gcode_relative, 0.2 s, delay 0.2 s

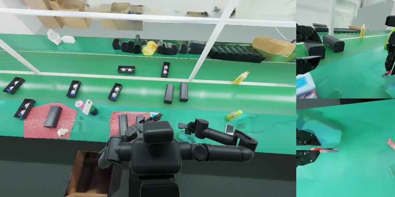R 209 -333 61, -1 4 -100, 99 -13 -2, 11. L 335 -79 158, 55 -76 -35, -33 19 -92, 33. Camera -43 37 1244, 46 0 -89, 0 -100 0

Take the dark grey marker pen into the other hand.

T1 G91 G1 X23.3 Y13.0 Z6.4 A1.4 B0.2 C0.9 S0.0
T2 G91 G1 X0.5 Y-18.6 Z-6.2 A0.0 B0.0 C0.0 S32.3
